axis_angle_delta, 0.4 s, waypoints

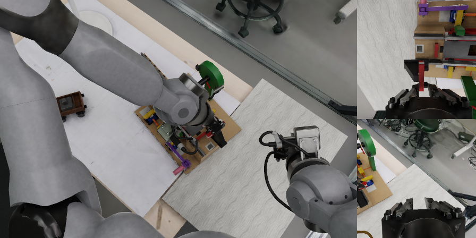R 469 -5 246, 55 29 -78, 67 -71 21, 24. L 424 156 148, 40 -21 -89, 20 97 -14, 18. Camera 91 35 1016, 29 24 -93, 64 -77 0

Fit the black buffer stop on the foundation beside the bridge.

right rotation: 0.56 -0.33 -0.76 0.1; gripper: 2.5
left position: -1.3 0.7 -1.6; rotation: -0.16 0.90 0.41 0.1; gripper: 0.0
